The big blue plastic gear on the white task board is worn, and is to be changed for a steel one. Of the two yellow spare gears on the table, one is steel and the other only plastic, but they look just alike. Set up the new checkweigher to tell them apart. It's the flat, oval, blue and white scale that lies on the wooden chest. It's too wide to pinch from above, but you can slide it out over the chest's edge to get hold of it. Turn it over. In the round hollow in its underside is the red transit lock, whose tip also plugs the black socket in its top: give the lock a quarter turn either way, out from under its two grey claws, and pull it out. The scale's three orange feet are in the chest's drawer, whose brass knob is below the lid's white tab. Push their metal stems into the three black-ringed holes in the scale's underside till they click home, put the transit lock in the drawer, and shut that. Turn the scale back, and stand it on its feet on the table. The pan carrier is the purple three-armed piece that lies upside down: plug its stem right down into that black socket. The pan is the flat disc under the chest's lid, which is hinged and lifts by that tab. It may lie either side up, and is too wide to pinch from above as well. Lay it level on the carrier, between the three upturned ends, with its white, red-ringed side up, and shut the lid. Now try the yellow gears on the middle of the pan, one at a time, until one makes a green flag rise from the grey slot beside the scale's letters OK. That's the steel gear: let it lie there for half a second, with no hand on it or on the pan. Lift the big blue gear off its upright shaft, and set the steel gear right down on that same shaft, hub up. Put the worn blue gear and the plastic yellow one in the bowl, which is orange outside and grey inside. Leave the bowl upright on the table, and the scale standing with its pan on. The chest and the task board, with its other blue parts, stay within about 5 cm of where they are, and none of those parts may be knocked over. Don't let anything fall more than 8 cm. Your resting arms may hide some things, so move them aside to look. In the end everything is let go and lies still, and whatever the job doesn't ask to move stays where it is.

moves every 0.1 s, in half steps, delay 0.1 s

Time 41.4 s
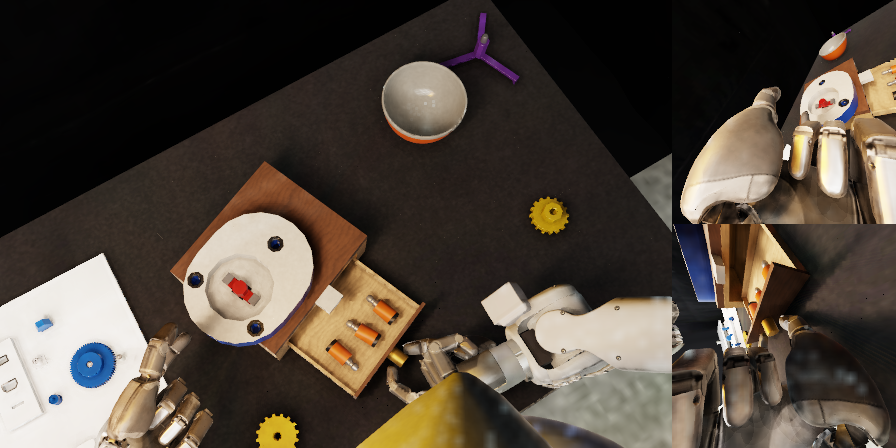C573 R520733270419545537556542571032e632663265 L456686271547500588501600499054e419636153

hold
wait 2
R511496498
R523490500
R526488502e517482490
R526488502e517482490
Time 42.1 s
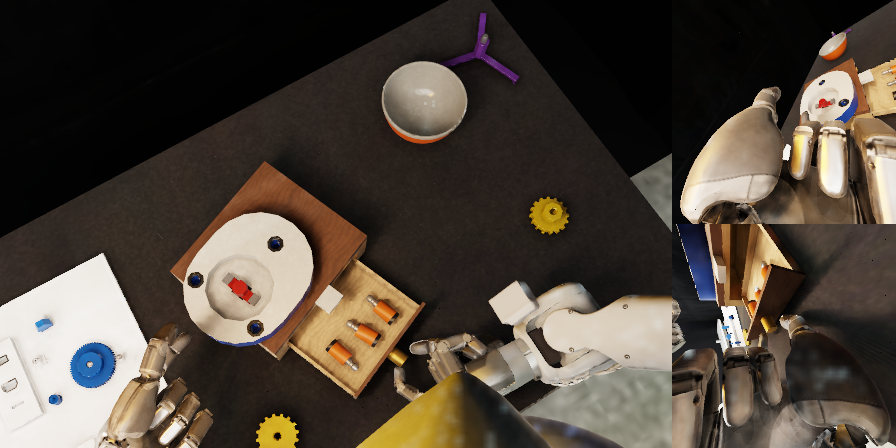C573 R523731271419545536555542572034e633660266 L456686271547500588501600499054e419636153

R515494496
R523470522
R538442546503500500500
R537424553514496491500
R530414553522492484500
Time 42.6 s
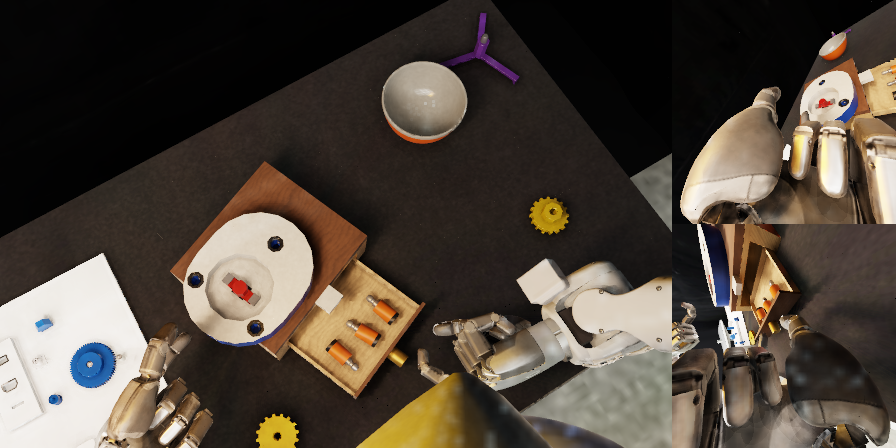C573 R530722277419546537556539573034e638648267 L456686271547500588501600499054e419636153

R524408551524488481500
R524406548528488479500
R514446528517494488500
R504488505
hold
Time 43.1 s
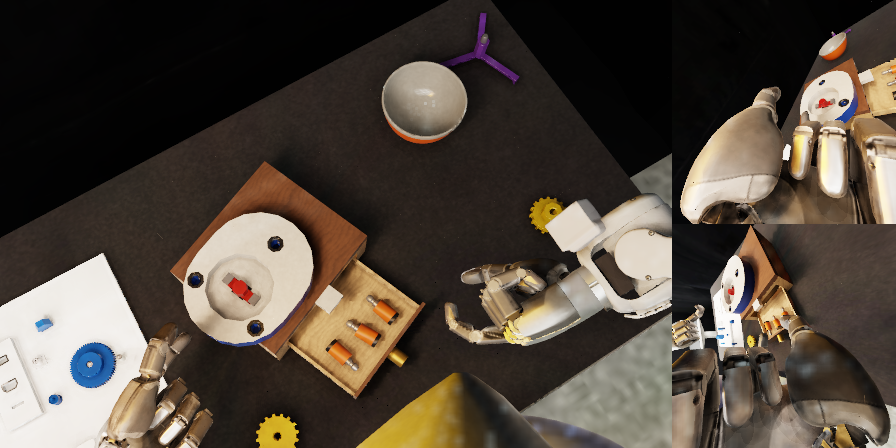C573 R536703287423550540554517583034e640625269 L456686271547500588501600499054e419636154

hold
hold
R498500503512492497492 L504502505500512513471
R498500506526482492492 L506506509501522526471
R498500506529478492500 L506506509501524526491
R498500506530480493500 L506506509501524526500
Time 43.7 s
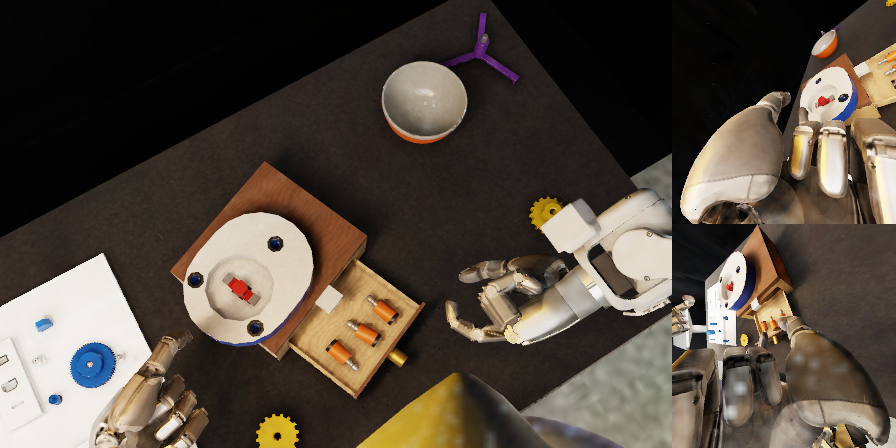C573 R535703288421548539546505588028e640625269 L457686272556507582488599500024e419636156

R498500506532480491500 L507506510501526528500
R497498508530480490500 L507504510501526528500
R497498508529480492500 L507504510501524528500
R497500508529480492500 L507506510499524527500
R496500509530480493500 L507506510501526526500
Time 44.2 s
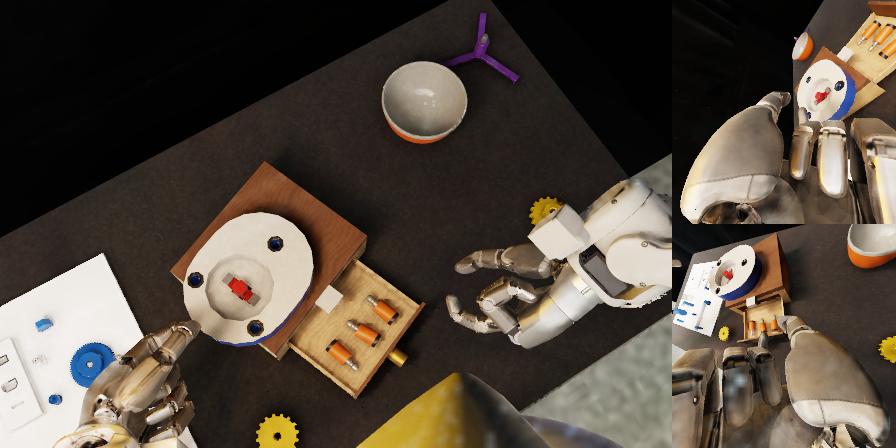C573 R535703290418543536528475593028e640627269 L458688275570524567463593506025e417637161

R494498511530480493500 L506506509502526527500
R494500515530482493500 L506506509501524528500e491480531
R491500518532482494500 L507504510499524527500e492474534
R491498518532480494500 L506502512501526528500
R490498520532480494500 L506506512501526528500
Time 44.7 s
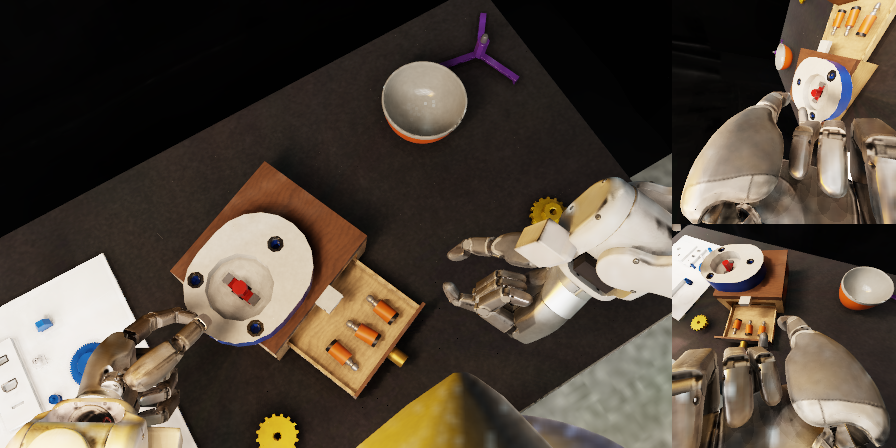C573 R533702295414538533509446584028e639631269 L460690277576543550443580518025e416633169

R490500520531482496500 L506504512501524528500
R490500520529482495500 L507502510502524527500
R490500520530482493500 L506504509502526527500
R490498520531482496500 L506506509501526528500
R487498520532482497500 L506506512501526528500e506456545
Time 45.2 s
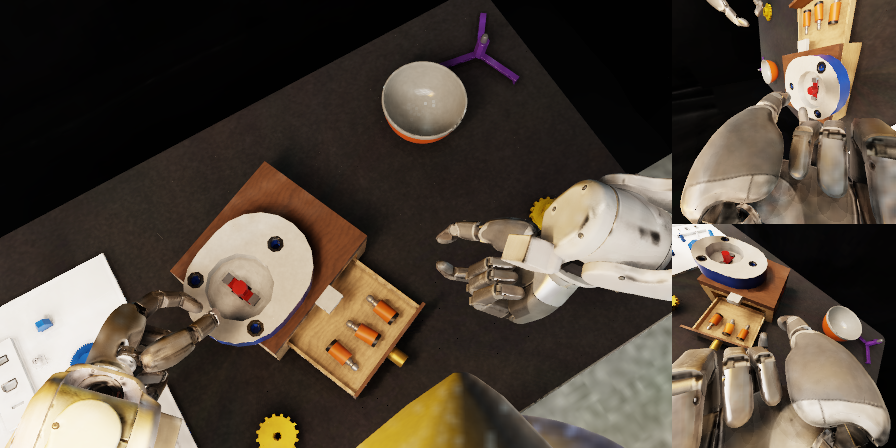C573 R531702300410534529491424564028e638637270 L461691280571562532430562535025e415625178

R484500521532482497500 L506504512499526527500e507458543
R483500520531482496500 L507504510501526528500
R481500518531482499500 L507506510501524528500
R480500517531482499500 L507506510499524527500e515458544
R480500517531482499500 L507506510501526528500e519452544
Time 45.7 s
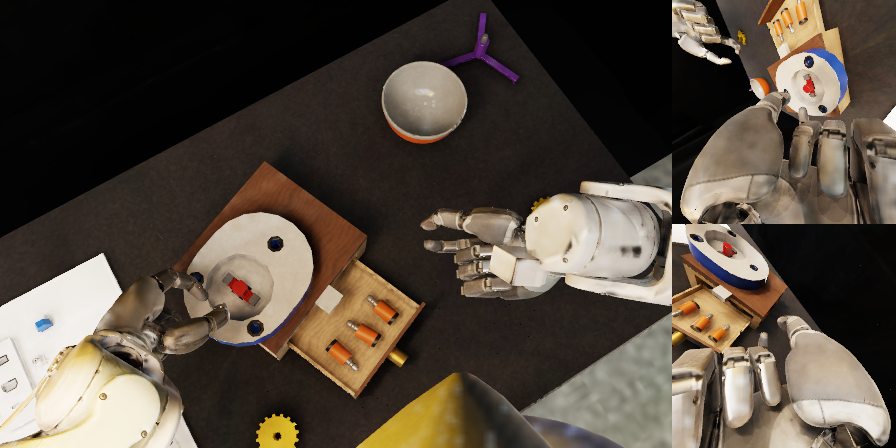C573 R526702306407529522480408535028e636642272 L463693283558580517426543552025e417616189

R489500512518490499500e493500510 L505502506502516517500
R487500510518488499500e492498511 L504502505501514516500
R483496520528484499500 L504504508499522524500e524456541
R488498509516490499500 L505504506499514514500e526454535
R488500509518490499500 L505502506501514516500
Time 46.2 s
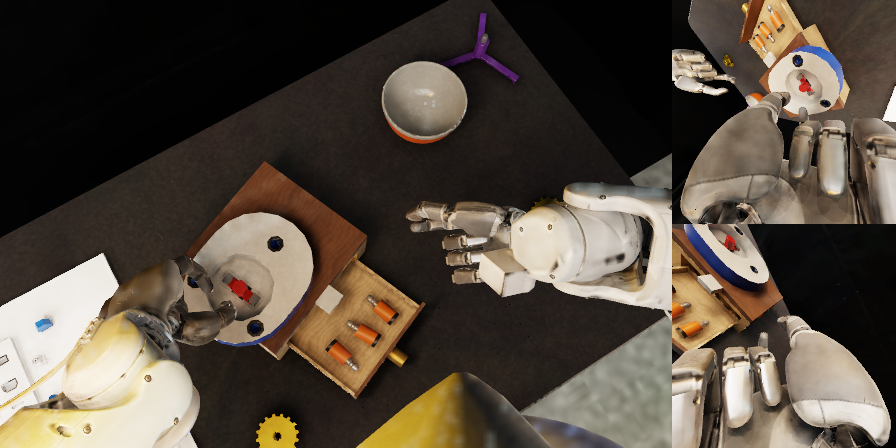C573 R522702310405526516476404511028e634645274 L464694285544590508430528565025e423606199

R481498516528484499500 L506504509501522526500
R476494515531480499500 L507506510501526528500e541456546
R477492510531480499500 L507506510501526528500e548450549
R478490506530482500500 L507504510501524528500
R476486505529482502500 L506506509501524526500
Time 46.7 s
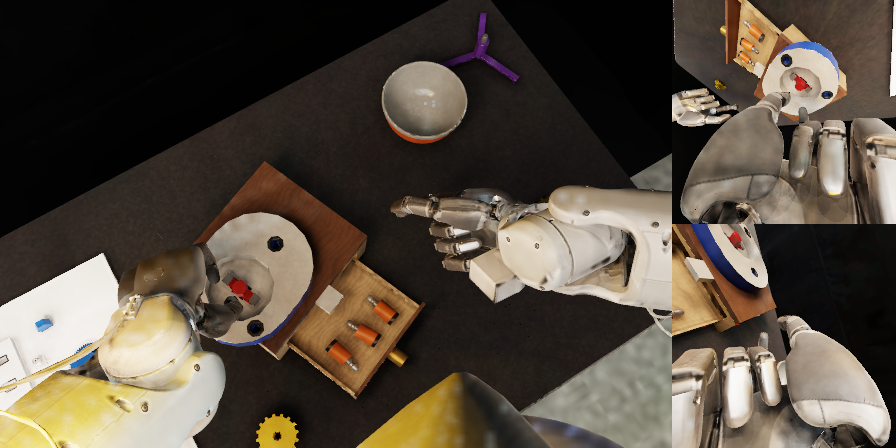C573 R517700313403524508475405481028e632647275 L466695287522597502440512579025e432596209

R483490502519488502500e493494510 L504504505501516516500e543466530
R484490501517488500500e492492511 L506504505501514516500e555460534
R480484503526484499500 L506504509500520523500
R484490501520488500500 L505504506501516516500
R484490501519488502500 L504510505501514516500e548480529
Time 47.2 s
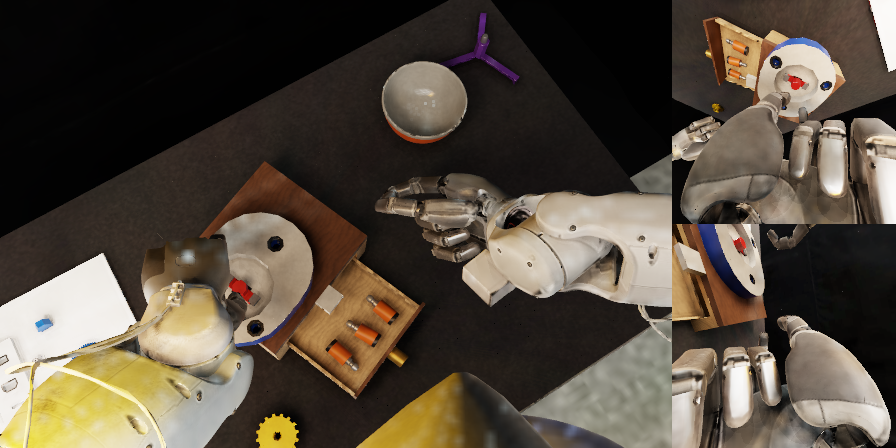C573 R512697314403523500479411458028e630647277 L467696289504600500453502588025e443590217

R480486500524484501500 L504516508500518520500e562478537
R484488501518488499500 L506510505499514514500
R487492500513492500500 L503516502501508508500
R488492499514492501500 L500524503501506506500
R488492499514490501500 L502528501500506507500e523510525
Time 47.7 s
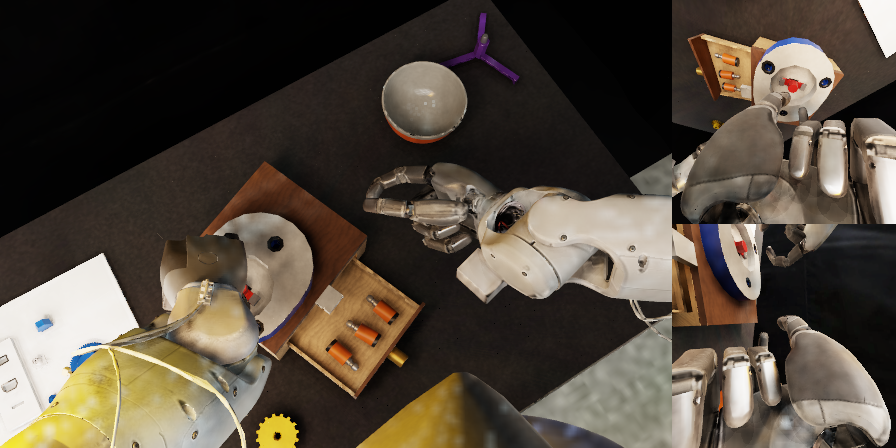C573 R508694314403523494485420442028e628648279 L467700290492600501463496593025e451588223

R487492500514490501500 L503528502500506507500e526510525
R492494501510494500500 L504520501
R488490496516490499500 L503508500
R482486494526482499500
R486490495519488502500
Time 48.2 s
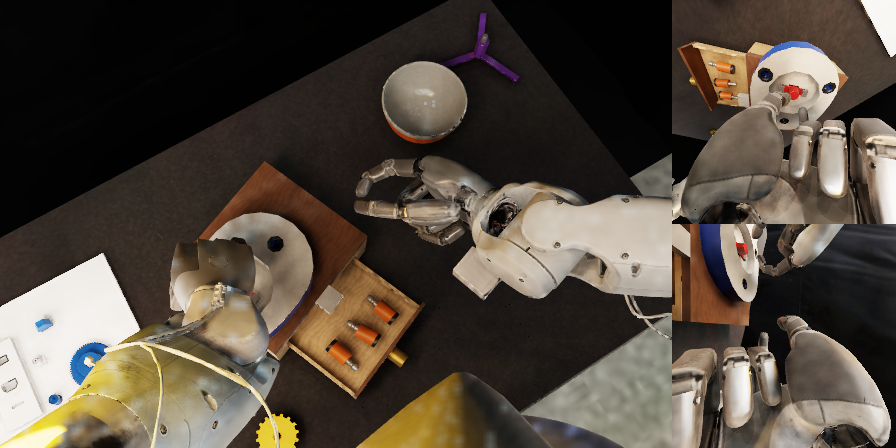C573 R505692313404524488491430429028e627649280 L468705291488599501466495594025e455590227

R486490492517488500500
R484486488523484500500e493492510
R487486490519486502500e494490508
R488486489519486502500
R486486485523484500500
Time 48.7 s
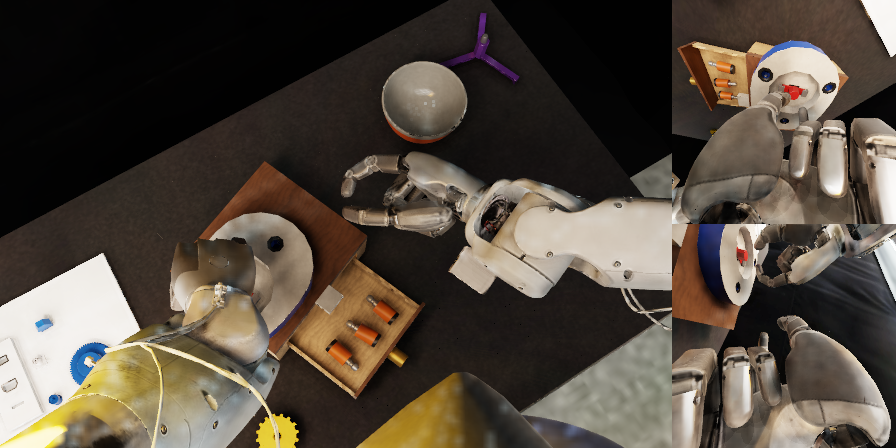C573 R501688311406526480502444417028e626648281 L468705291488599501466495594025e455590227

R487488488518486499500
R487488488519486502500
R485484486523484503500
R487488488518486499500
R488488486518486499500
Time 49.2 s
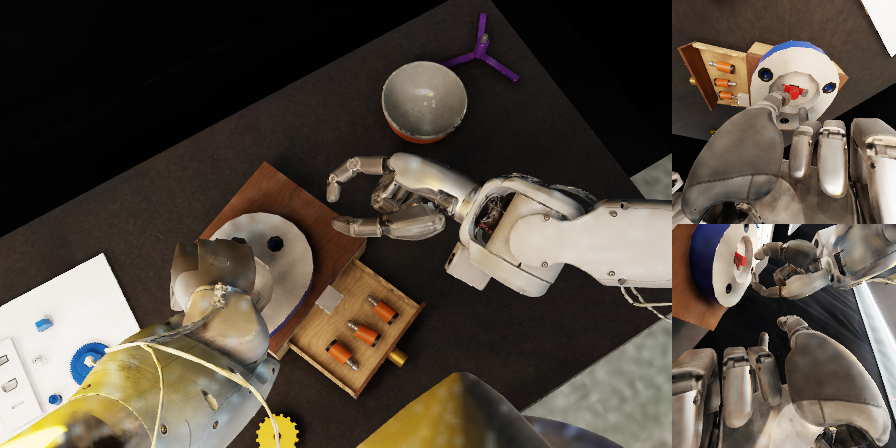C573 R498684307409531473514461409028e624648282 L468705291488599501466495594025e455590227

R486486485523484500500
R487488488519486502500
R488488486519486502500
R487488480526482499500
R491492486518486499500
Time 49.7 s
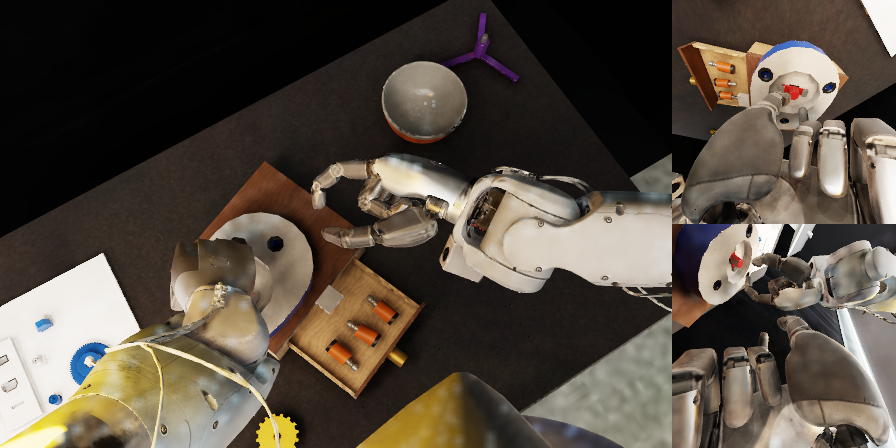C573 R495681303413536467528480406028e623648283 L468705291488599501466495594025e455590227

R494496485517484500500
R493496477527478501500
R496498485517488500500
R499498484516488499500
R497498478523482500500
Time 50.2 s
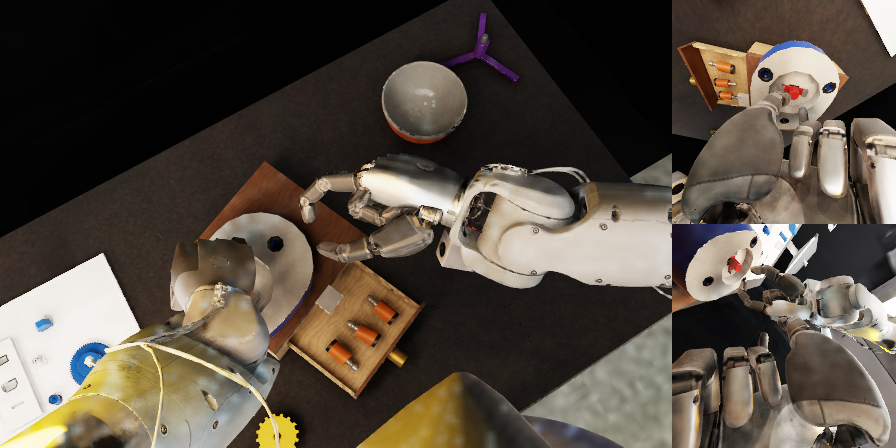C573 R493680299418543462541497409028e622648284 L468705291488599501466495594025e455590227

R498500483516486499500
R498500486514488498500
R496500482518484499500
R497500480518484499500
R498500483518486499500
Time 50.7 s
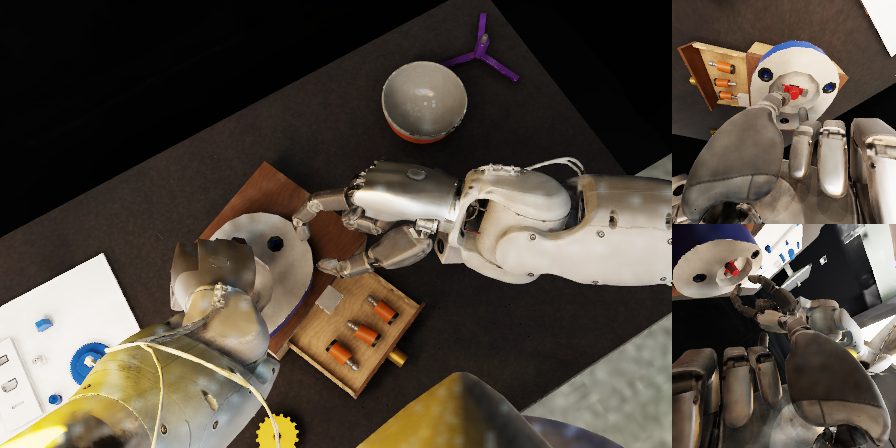C573 R492679294424550458554512417028e621647285 L468705291488599501466495594025e455590227

R498500486516488499500
R498500486513490500500
R500500487513490500500
R499500492508492499500
R499500492508492499500
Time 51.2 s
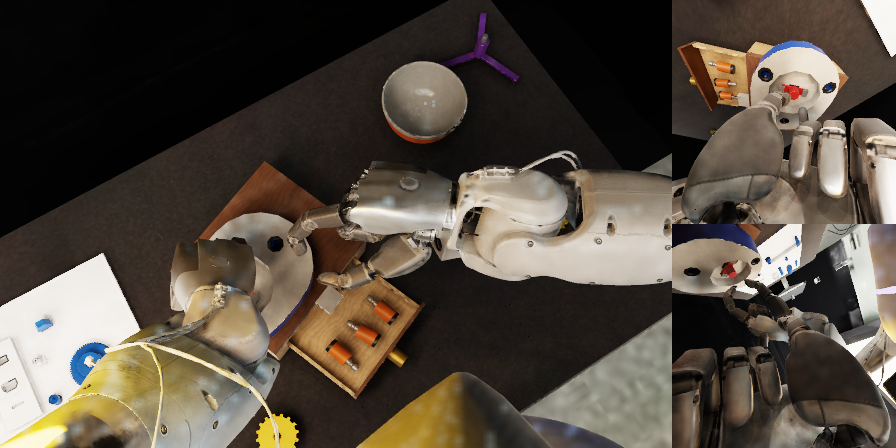C573 R492679290429556458562523425028e621647286 L468705291488599501466495594025e455590227

R500502490510492500500
R499502492510492500500
R499502492508492499500
R500502493508494499500
R500500493508494499500
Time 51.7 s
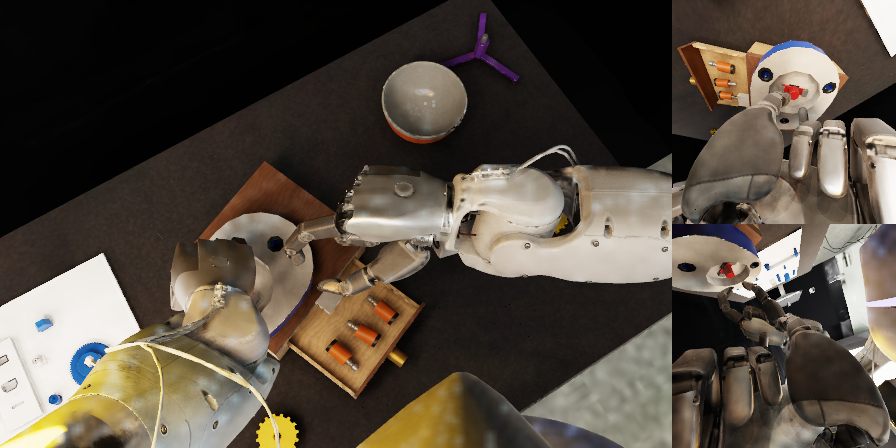C573 R492680288432560458567528432028e620647286 L468705291488599501466495594025e455590227

R499500494506494499500
R501502496506494499500
R502504494508494499500
R502504494508494499500
R502504494508492499500
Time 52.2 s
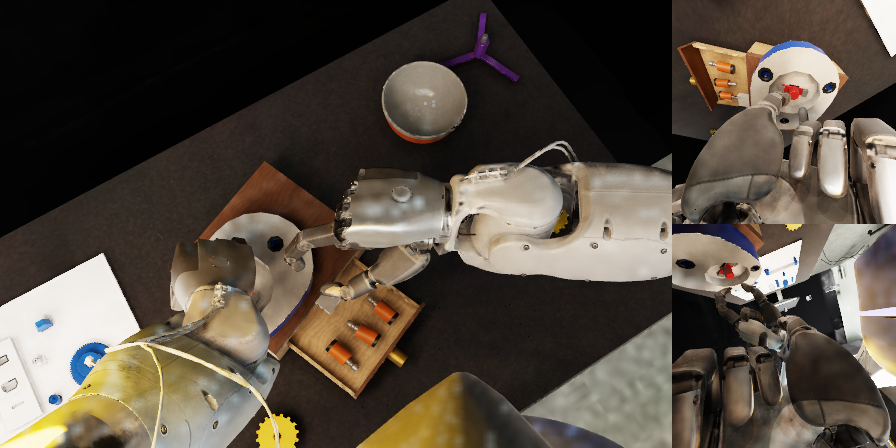C573 R492680286435563458571532438028e619646287 L468705291488599501466495594025e455590227

R502504494508492499500
R502504494508494499500
R502504494508494499500
R501502496506496499500
hold
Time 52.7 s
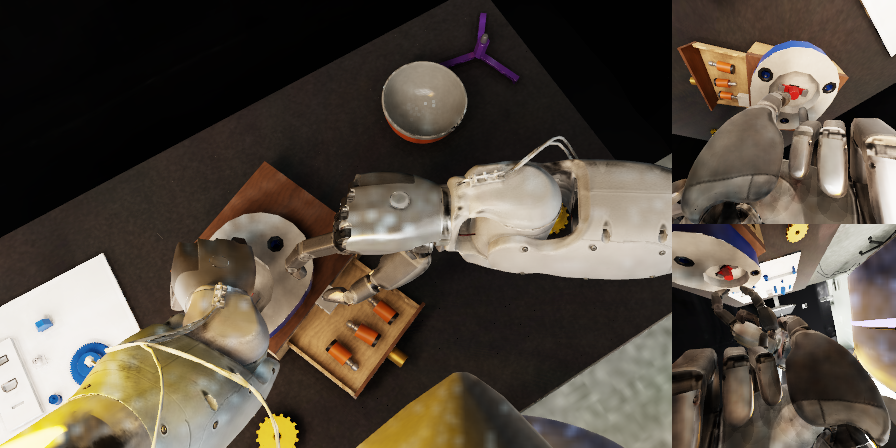C573 R493681285438567459575536444028e619646287 L468705291488599501466495594025e455590227

hold
hold
R508510493511488498500 L497498500
R514516488522478494500 L497498500502502501500
R508510493515486496500
R508510493517486498500
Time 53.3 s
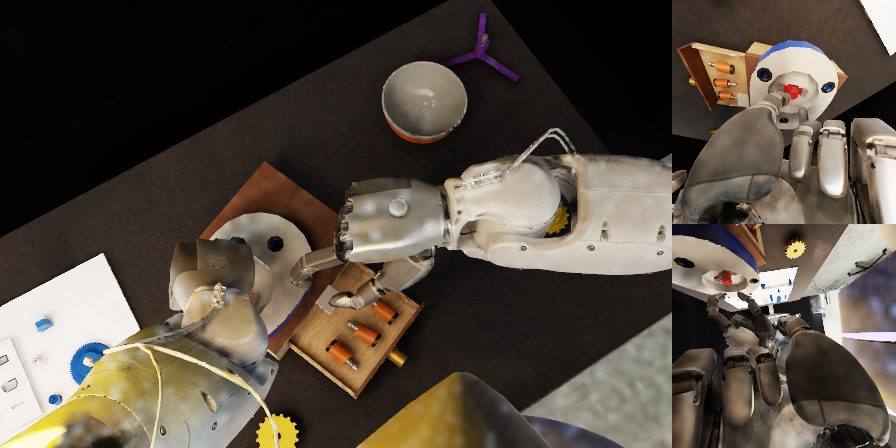C573 R494683283443572461581539456028e619645287 L468705291488599502467494594025e455590227

R514516488525478497500
R515518486526476495500
R515516486526476495500
R515516486528476496500
R515518486528476496500
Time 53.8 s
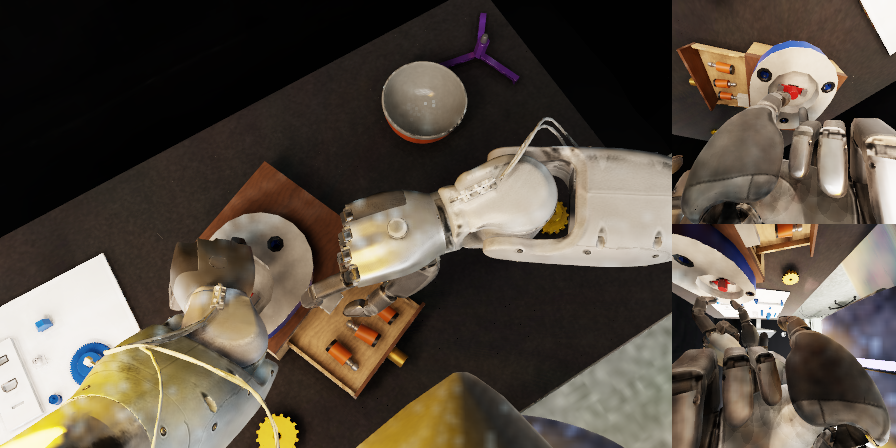C573 R498687280453583468588543483028e618644288 L468705291488599502467494594025e455590227

R518518493526474495500
R518516499526476495500
R512510501515486496500
R512508504512488497500
R518512509518484496500
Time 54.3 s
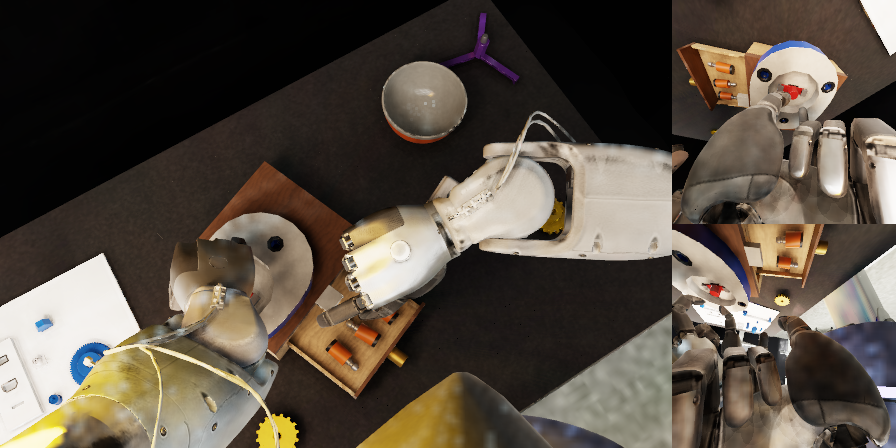C573 R502691279462590478591540510028e617642289 L468705291488599502467494594025e455590227

R516512509516486495500e495478506
R516512509516486495500e493474510
R518510513521482496500
R516510512518484496500
R516510509515486496500
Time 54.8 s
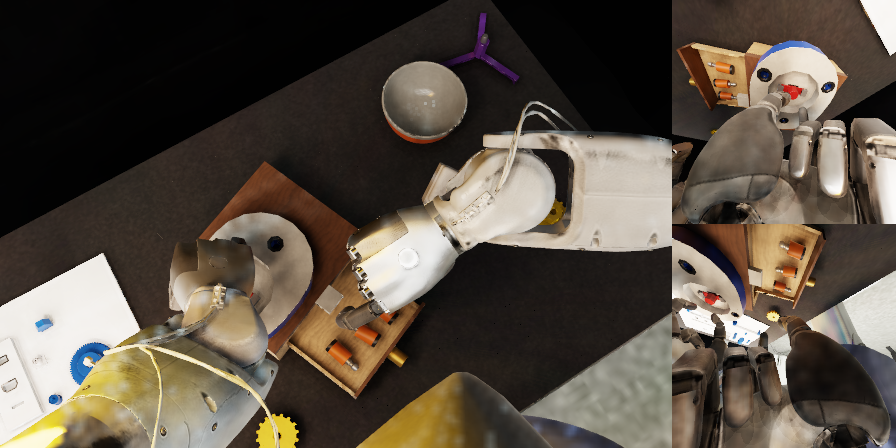C573 R507695282469595489590533530028e616638291 L468705291488599502467494594025e455590227

R516512509515486496500e494474508
R514510508514488495500e491468508
R510506510512490497500
R510508507512490497500
R510506507511490496500
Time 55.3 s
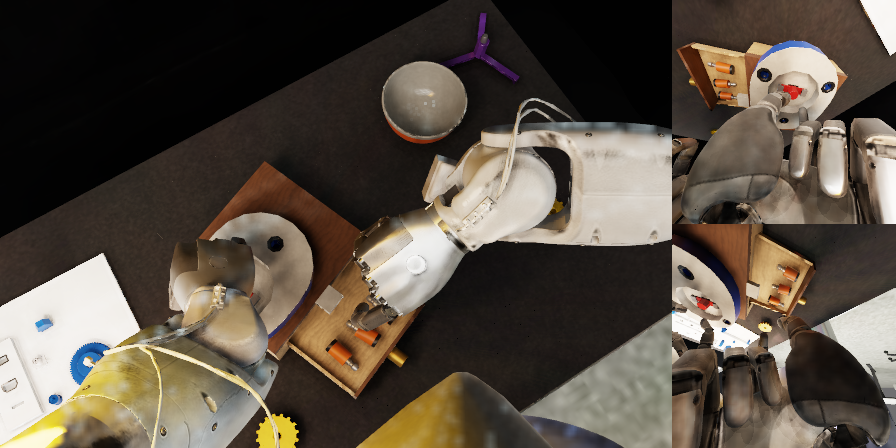C573 R511698284474596498587524543028e615634292 L468705291488599502467494594025e455590227

R509504504510490497500
R508504506508492499500
R508506503507494498500
R506504505507494498500
R505504504506494499500
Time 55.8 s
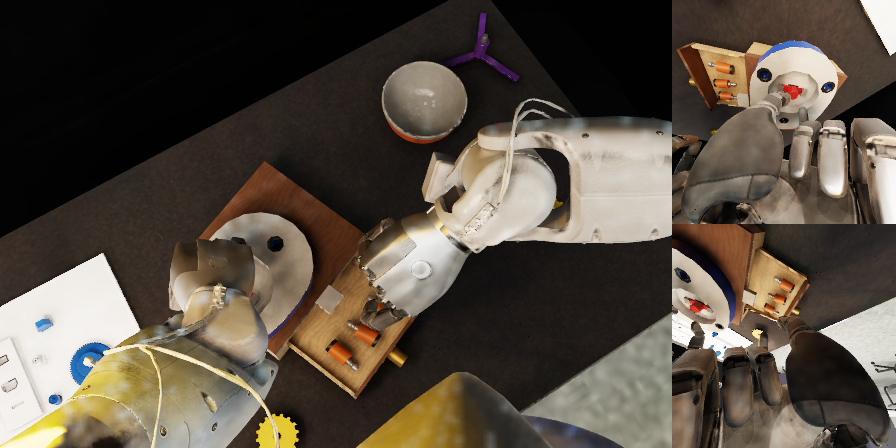C573 R514699285476597504584518551028e613629293 L468705291488599502467494594025e455590227

R505502504506496499500
R505504504506496499500e490470503
R505504504506496499500e486464505
R504500505506496499500
R503502502504494498500
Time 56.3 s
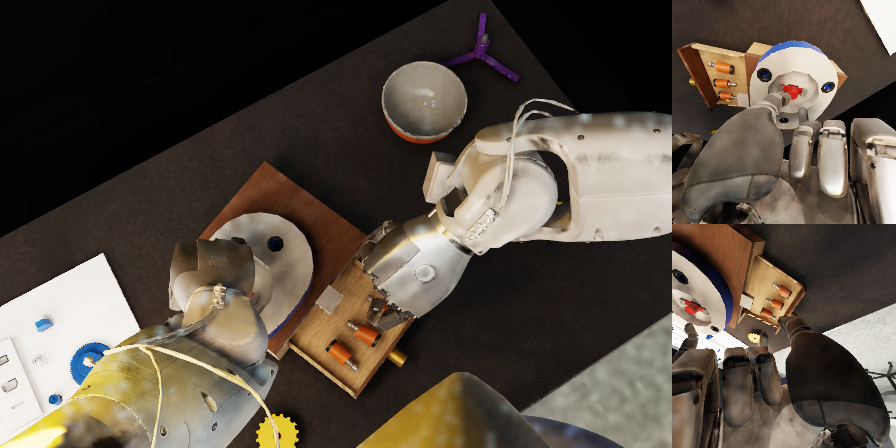C573 R515700287477597509582514556028e612624294 L468705291488599502467494594025e455590227

R504504501504494498500
R505504504506496499500e489470502
R506502502506496499500e486464502
R503500502506496499500
R503502502504494498500
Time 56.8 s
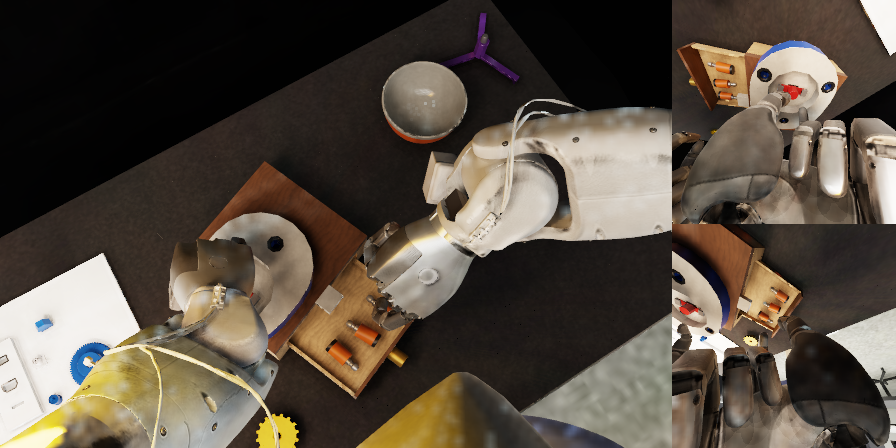C573 R516701287478597512580510560028e609619294 L468705291488599502467494594025e455590227

R503502502504494498500e486474502
R503502502e484466501
hold
hold
hold
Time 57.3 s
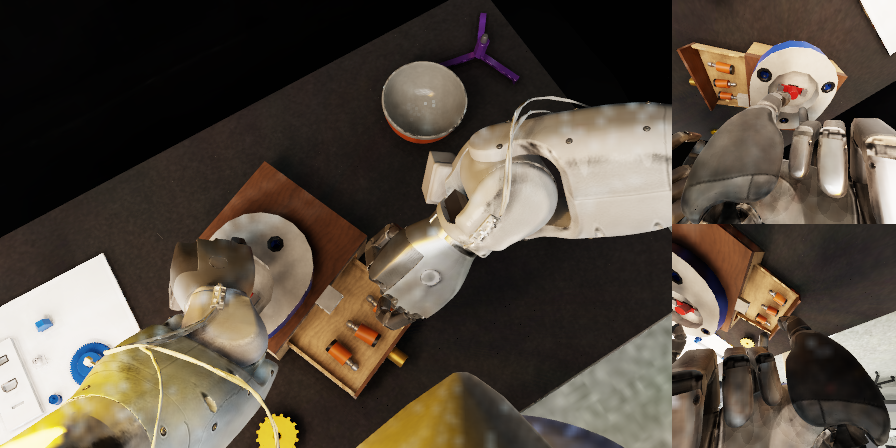C573 R517702288479597514578508562028e607615294 L468705291488599502467494594025e455590227

hold
L500504500
L500506500
L502506501
L502506501
L502508501
L502508501
